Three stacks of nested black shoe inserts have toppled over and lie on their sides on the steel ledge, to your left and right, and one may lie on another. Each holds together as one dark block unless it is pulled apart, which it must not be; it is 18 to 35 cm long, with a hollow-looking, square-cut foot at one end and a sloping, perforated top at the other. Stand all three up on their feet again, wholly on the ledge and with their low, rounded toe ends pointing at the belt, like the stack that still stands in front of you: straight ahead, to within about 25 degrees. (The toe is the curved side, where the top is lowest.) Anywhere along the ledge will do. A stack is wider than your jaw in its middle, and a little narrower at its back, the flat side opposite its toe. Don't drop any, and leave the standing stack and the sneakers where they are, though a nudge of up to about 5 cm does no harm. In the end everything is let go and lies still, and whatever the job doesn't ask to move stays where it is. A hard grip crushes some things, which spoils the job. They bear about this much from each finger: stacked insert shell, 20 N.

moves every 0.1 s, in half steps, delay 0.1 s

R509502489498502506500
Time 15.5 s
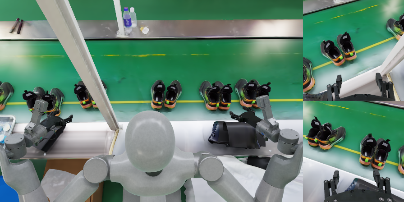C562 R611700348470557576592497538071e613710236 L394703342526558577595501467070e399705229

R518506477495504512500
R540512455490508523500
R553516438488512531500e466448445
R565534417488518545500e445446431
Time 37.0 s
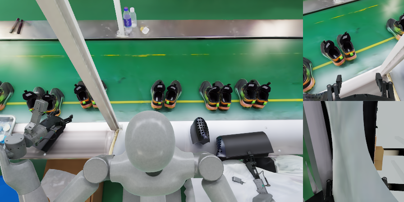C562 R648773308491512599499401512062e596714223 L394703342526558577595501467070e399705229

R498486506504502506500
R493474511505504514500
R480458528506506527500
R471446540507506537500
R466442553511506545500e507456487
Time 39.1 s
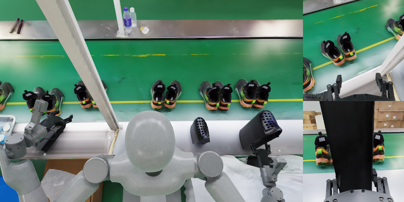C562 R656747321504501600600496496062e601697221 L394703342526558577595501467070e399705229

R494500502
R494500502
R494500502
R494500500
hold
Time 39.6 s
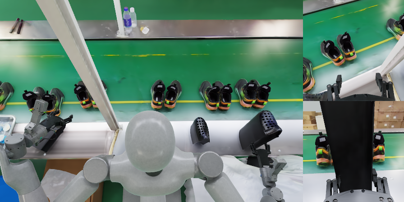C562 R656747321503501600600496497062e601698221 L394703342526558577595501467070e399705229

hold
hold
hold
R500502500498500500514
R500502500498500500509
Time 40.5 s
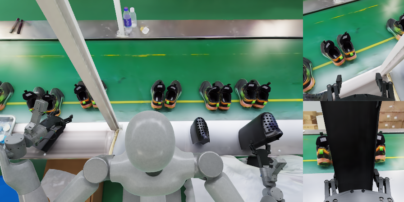C562 R655747321503501600600496497069e600698221 L394703342526558577595501467070e399705229

hold
R499502482 L488508501498494500500
R499502464 L474514502496488500500
R500492446494502500500e456508474 L450530502492476497500
R501480438490502499500e446498468 L427540504490466495500e504494494
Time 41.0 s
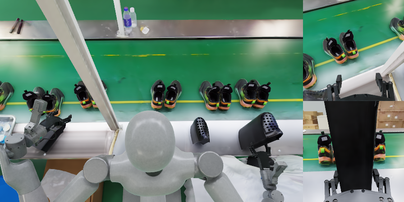C562 R655747317502503600600497498069e598697219 L391705343521560577596500474070e398705229

R504452448484502499500 L405552505486454495500e498498500
R501442464472500498500 L389566503480446494500
R500448474474500498500e452476476 L389568507483446493500
R504456480484502497500e457502483 L387570507483446493500
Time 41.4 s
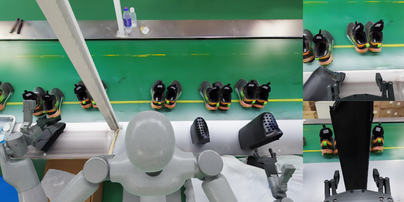C562 R655739308502518598600497498069e589691214 L370716344496567574600496509070e397705230

R501474492 L381576503478444494500
R500488498 L377576502478442494500
Re486538499 L377578504479440492500
Re482550499 L375576506481440492500e452464568
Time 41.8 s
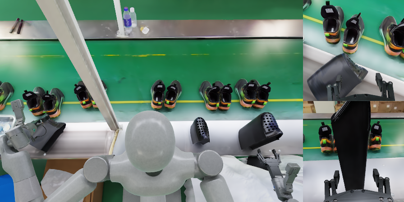C562 R655735306503523597600496498069e584692212 L346729345473576559588495547070e391701236

R502492502 L395568504480450494500
R500496502 L417554504484460497500
Re488544503 L444536504490474497500
Re482560505 L464526501492484497500e485512537
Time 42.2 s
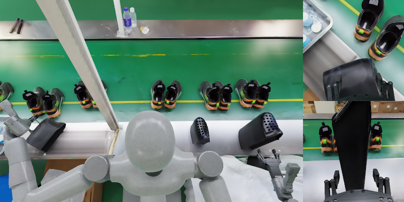C562 R655735306503523597600495498069e582697211 L326741346459583538567499574070e384695248

R502492502 L482512501496490500500e494516522
L497500508
hold
hold
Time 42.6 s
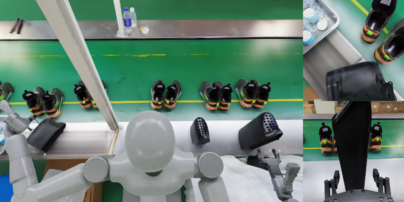C562 R655734306503522598600495498069e581702212 L323743346457584533562501578070e382696252

hold
hold
hold
hold
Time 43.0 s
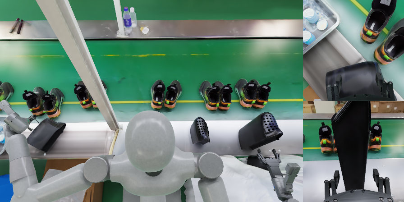C562 R655735306503522597600495498069e580703212 L323743346457584533562500578070e382696252

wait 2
L490512505500498500500
L479524510500494500500
L460546519498486498500
L446564526496480498500
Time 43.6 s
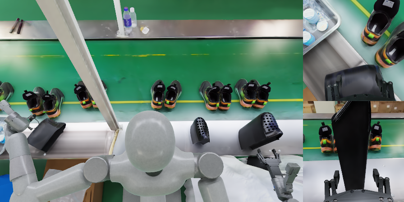C562 R655735306503522597600495498069e580703212 L319747348456584532559500581070e381696256

L450576526496480498500
L456580521496482498500
L471578508496490500500
L486574501496496500500
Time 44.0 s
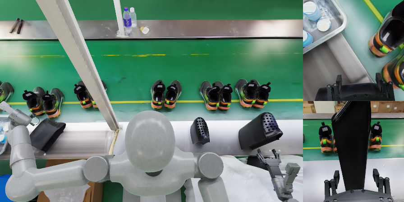C562 R655735306503522597600495498069e580703212 L310761354453585526548499588070e378692268

L496570494
L502566494
L521542488498502500500
L536518481498504500500
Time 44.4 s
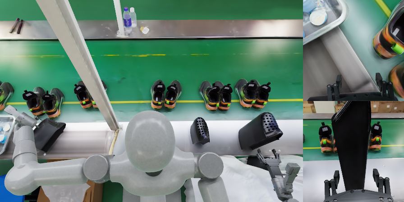C562 R655735306503522597600495498069e580703212 L309774354453585525547500588070e378691272

L545506491500518500500
L548500508502532500500e508530452
L557500511500540498500e510534451
L563500515502542496500
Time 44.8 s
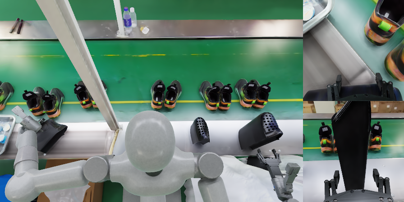C562 R655735306503522597600495498069e580703212 L318775353457585531561502579070e379693265

L563500509502542498500
L560502499502540500500
L561504491500540498500
L559504487500542498500
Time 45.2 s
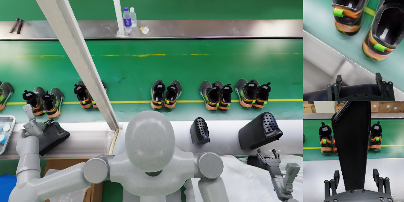C562 R655735306503522597600495498069e580703212 L330775355469584544583501556070e381697256

L556502480500542500500
L556504474498540500500e517514459
L555506470498540498500e519516461
L555506468500540496500
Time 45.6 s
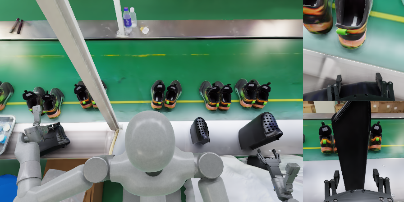C562 R655735306503522597600495498069e580703212 L342774353484584552596501527070e384698249

L549506462500540498500
L547506458498540500500
L534506454498530500500e519512467
L522504454498522500500e523524468
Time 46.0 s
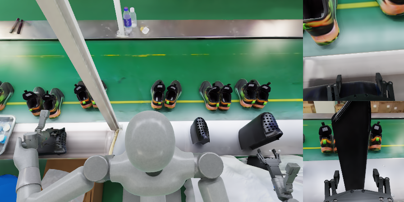C562 R655735306503522597600495498069e580703212 L352775346501584555600501497070e387698243

L509502461500510498500
L503500466500504500500
L500500478
L499502490e509516493
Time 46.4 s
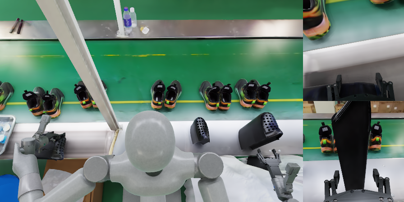C562 R655735306503522597600495498069e580703212 L354775339505584555599501489070e390700238

L500502496e504516496
hold
hold
hold
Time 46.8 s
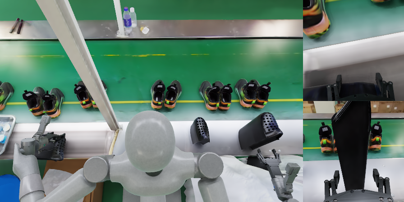C562 R655735306503522597600495498069e580703212 L354775339505584554599501489070e391702237

hold
L499502488
L498502478
L497484486502496502500
L496466500502494504500e515524487
L495438512503490508500e517530485
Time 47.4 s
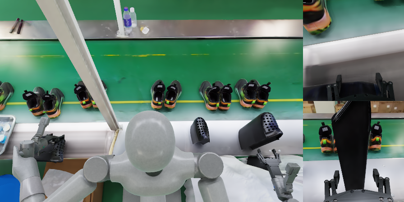C562 R655735306503522597600495498069e580703212 L354773336504584554600501491070e393702235

L494416522509486511500
L484428497508494527500
L478448472503500538500
L471464440498504554500
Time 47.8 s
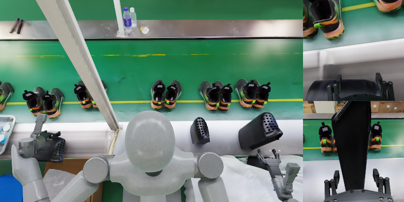C562 R655735306503522597600495498069e580703212 L351760336488581557599516498070e399706229

L466468423497508568500e588510427
L465472405496512574500e612516423
L467472405500514574500
L486488401503528566500
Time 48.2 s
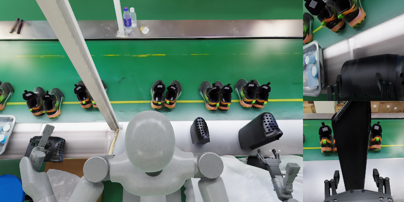C562 R655735306503522597600495498069e580703212 L342752320453566558577563491070e416707216

L504502402505544559500e634520460
L512516397506554551500e608538482
Re502500500 L511516435506534527500e553516494
L515516435506538525500e520506498
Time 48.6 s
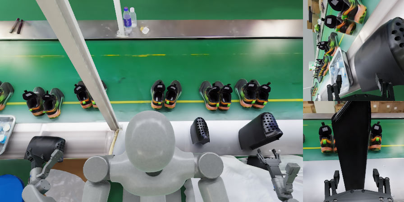C562 R655735306503522597600495498069e580703212 L343751303451543575542588477070e437709208

L512512455503530518500
L506522448505528518500
L518520451510544529500
L507544458518536522500
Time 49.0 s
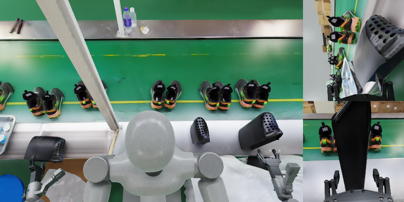C562 R655735306503522597600495498069e580703212 L347754293467533588518594471070e439713210

L499560482525524514500
L498550502523514508500e464562543
L498538504518510505500
L500524504508506501500
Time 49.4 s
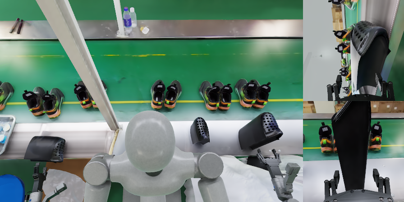C562 R655735306503522597600495498069e580703212 L348764288480518596503598483070e434728218

L498506504e490496501
Le494490496
hold
hold
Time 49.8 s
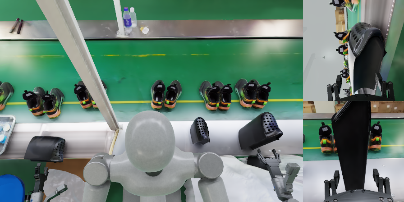C562 R655735306503522597600495498069e580703212 L348766289482515597503599485070e432729219

hold
L498496504496500502500
L496490506494500504500
L496494504494502504500e487464483
L496508502494500504500e481458480
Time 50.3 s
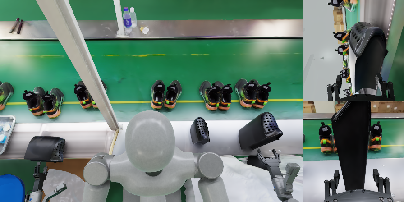C562 R655735306503522597600495498069e580703212 L347765290481517597502599483070e431728218

L500526504492502503500
L499532508494502502500
L495528510e476482500
L497524512e472476498
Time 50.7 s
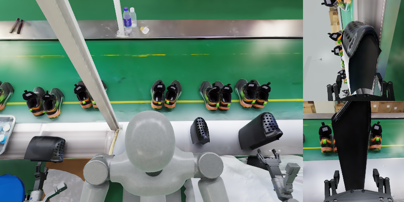C562 R655735306503522597600495498069e580703212 L346769291481520596499598479070e428723217

L501522512
L499514514
L497506518
L496504520e482482499
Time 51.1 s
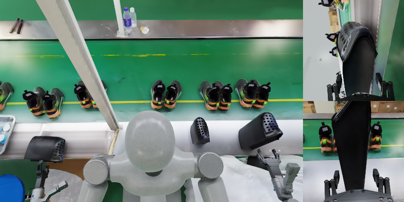C562 R655735306503522597600495498069e580703212 L346772293482521596500598478070e424721217

L498502522e478478498
L502506520
L498504520
L498498522
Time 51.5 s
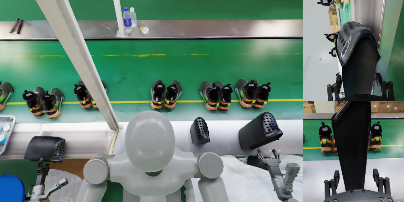C562 R655735306503522597600495498069e580703212 L345773297481521596500598478070e422719217

L498494524
L498492524e486484499
L499492516500502502494e488484499
L504500506498502500494
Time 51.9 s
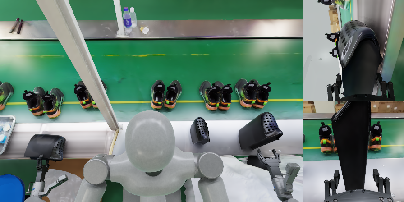C562 R655735306503522597600495498069e580703212 L344772301481521596499598478070e420718218

L502500500500500500488
L502498500500500500488
L502498500500500500488
L502500500500500500488
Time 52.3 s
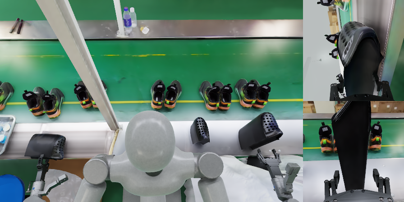C562 R655735306503522597600495498069e580703212 L344772301482522596499598478056e420718217

L500502500500500500488
L500502500500500500488
L500504500500500500488
L502504500498500500488
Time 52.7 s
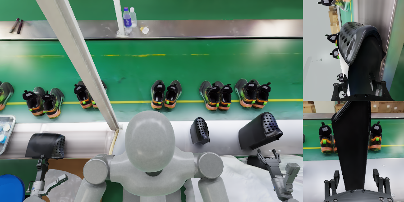C562 R655735306503522597600495498069e580703212 L344771301482521596499598478042e420718217

L502502500498500500488
L502502498500500500488
L500504498500500500488
L500506498498500500488
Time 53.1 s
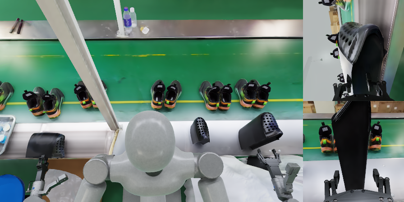C562 R655735306503522597600495498069e580703212 L344771302481520596499598479029e420718217

L502508498498500500488
L502508498498500500488
L502508498496500498488
L502510498496500498488
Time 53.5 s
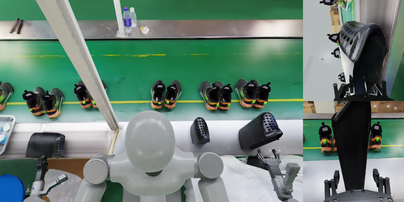C562 R655735306503522597600495498069e580703212 L344770302481520596499598480020e420718217

L502510496496502500489
L504512496496502500490
L504512498496502500491
L504514496496500500493
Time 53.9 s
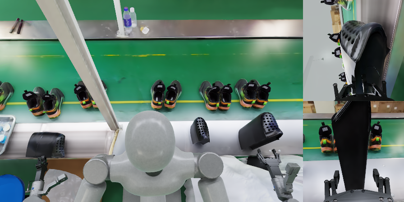C562 R655735306503522597600495498069e580703212 L344770302481519596499598480011e420718217

L504514496494500500494
L504516496494502498494
L504516496494502498495
L506518496494502498495
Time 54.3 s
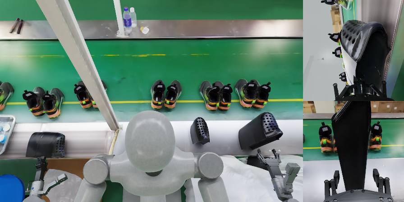C562 R655735306503522597600495498069e580703212 L343769302481519596499598481004e420718217

L506518496
hold
L498496500
L498496502
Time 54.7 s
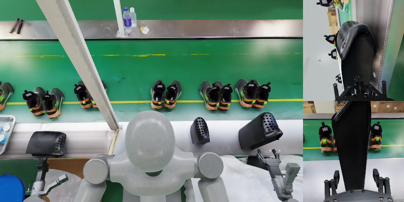C562 R655735306503522597600495498069e580703212 L345772301482522596500597477000e420717217

L498496502502500500504
hold
hold
hold
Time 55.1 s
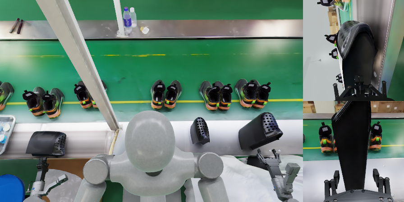C562 R655735306503522597600495498069e580703212 L344772301482522596500598478000e420717217

hold
L501484490500500502540
L502470480500498502540
L495458482492490499540
L493456489484482497540
L489446509475470492529
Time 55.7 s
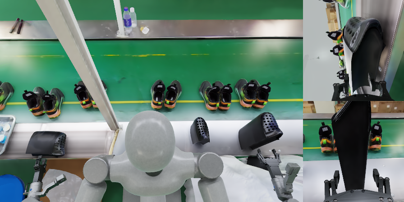C562 R655735306503522597600495498069e580703212 L343765299477525594501597475047e423712214

L488444521467462485516
L499452536463468465500e505442486
L503464540464472447500e465452505
L500466554465470435500
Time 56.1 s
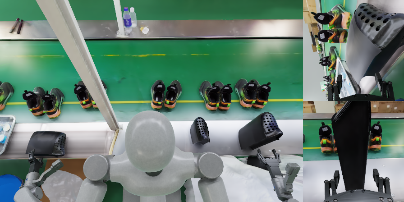C562 R655735306503522597600495498069e580703212 L340757303462551577528586457069e425700210

L503468562465472433500
L502486578475472436500e386496569
L494496596485464439500e387528589
L495508618498464444500
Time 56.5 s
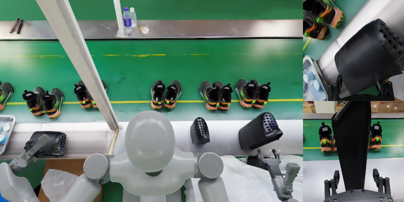C562 R655735306503522597600495498069e580703212 L340753316480581555575549455069e406694221

L496520624508466450500
L497530614508466454500e436542595
L495528610505466456500e446538596
L499536588505470466500
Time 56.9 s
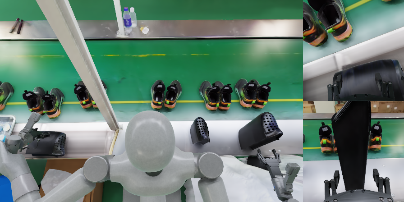C562 R655735306503522597600495498069e580703212 L339757340496583555596518480069e389700240

L495548560500474478500
L498566528495476484500
L499572512495478492500
L501560492494484494500
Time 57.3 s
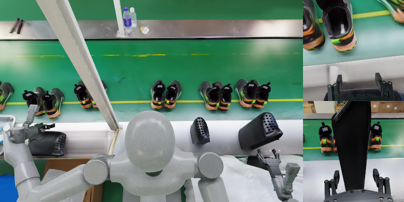C562 R655735306503522597600495498069e580703212 L338768351498583555600503499069e384703250

L503542484494490494500
L497524466496494498500
L498510452
L498504446
